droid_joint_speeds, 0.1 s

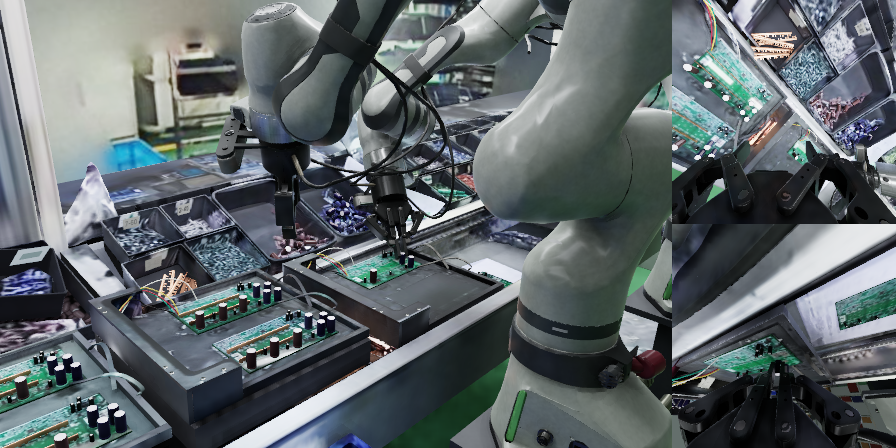R joints -9 47 25 -99 11 111 36, 476 -22 20, -58 34 -74, -50 -87 0, 12. L joints -26 -8 33 -150 -24 152 -18, 473 269 170, 23 -25 -94, 67 -66 34, 88. Camera -248 848 521, 68 -64 -36, -69 -73 0

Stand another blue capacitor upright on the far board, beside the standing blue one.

[-0.01, -0.01, 0.01, -0.01, 0.02, -0.01, 0.00, 0.97, 0.00, 0.00, 0.00, 0.00, 0.00, 0.00, 0.00, 0.00]
